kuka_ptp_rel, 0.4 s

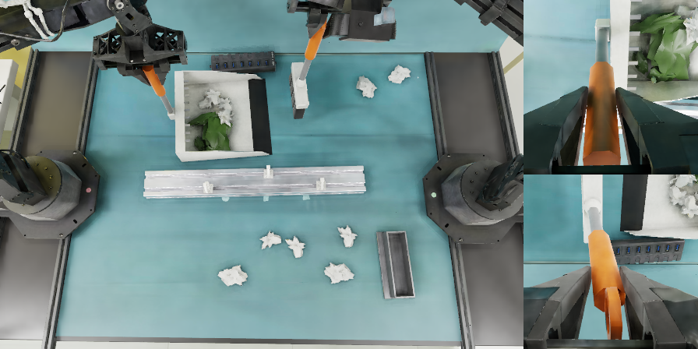R joints -35 9 -20 7 91 -131, 229 -101 290, -1 19 -98, -11 98 19, 19. L joints 37 -4 14 0 82 -59, 193 205 200, -1 1 -100, 9 -100 -1, 18. Camera -167 -14 786, 27 1 -96, 1 -100 -1

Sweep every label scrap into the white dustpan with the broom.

R: PTP_REL {A1 -6.32, A2 -6.63, A3 8.84, A4 -0.26, A5 -0.86, A6 -5.50}
R: GRIP(0.0)
L: PTP_REL {A1 -3.15, A2 4.91, A3 -5.76, A4 -0.03, A5 0.55, A6 -4.63}
L: GRIP(0.0)
